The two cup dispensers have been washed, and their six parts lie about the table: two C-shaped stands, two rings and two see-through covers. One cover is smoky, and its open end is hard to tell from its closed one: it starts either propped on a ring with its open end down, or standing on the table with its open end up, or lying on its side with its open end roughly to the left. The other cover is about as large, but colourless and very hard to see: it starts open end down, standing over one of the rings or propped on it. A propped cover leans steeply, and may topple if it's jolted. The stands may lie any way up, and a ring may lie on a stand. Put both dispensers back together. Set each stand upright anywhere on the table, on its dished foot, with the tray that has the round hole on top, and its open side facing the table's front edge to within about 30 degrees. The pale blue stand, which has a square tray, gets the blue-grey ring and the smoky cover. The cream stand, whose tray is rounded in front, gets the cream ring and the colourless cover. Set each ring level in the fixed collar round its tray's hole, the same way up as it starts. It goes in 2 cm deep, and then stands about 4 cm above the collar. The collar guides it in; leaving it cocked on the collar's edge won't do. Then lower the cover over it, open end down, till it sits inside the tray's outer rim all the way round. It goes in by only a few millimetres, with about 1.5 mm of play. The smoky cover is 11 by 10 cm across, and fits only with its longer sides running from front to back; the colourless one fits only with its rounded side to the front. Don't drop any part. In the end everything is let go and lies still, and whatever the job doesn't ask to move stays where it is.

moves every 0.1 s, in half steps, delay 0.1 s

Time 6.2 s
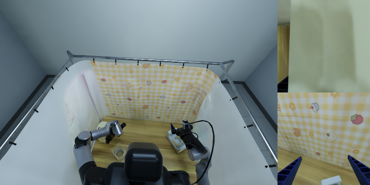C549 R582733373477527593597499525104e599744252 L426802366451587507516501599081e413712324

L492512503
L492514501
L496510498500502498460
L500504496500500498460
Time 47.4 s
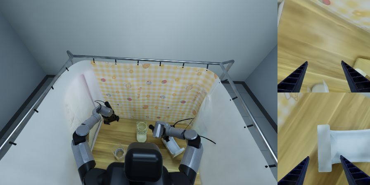C549 R571796368545587522544500410071e588699323 L442785397510598518594485531080e414695328

R506508502500500498460
R502504500500500498460
R500502500500500500460
R502500500500500500472
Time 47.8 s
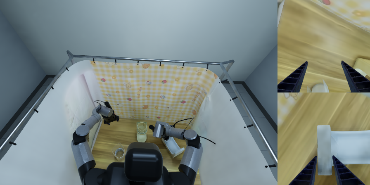C549 R572797369545586522544500410028e588700323 L442785397510598518594485531080e414695328

R500500500500500500481
R500500500500500500481
R500500500500500500481
hold
Re504508496
Re504508496
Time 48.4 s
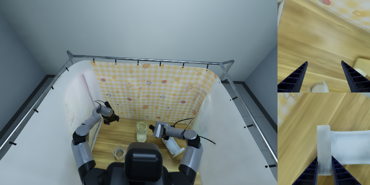C549 R572797369545586522544500410028e588700322 L442785397510598518594485531080e414695328

hold
hold
hold
R498474502504502502490 L514494475500496502524
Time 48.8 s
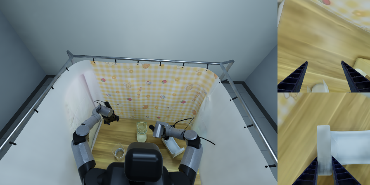C549 R572797369545586522544500410028e589700322 L442785397510598518594485531080e413694328

R495446508510502501490 L531488450498492506524
R491436513512502501490 L538486441497496508513
R485444515518502505490 L538488439494496506500
R485448517524504506490 L536488440494494506500
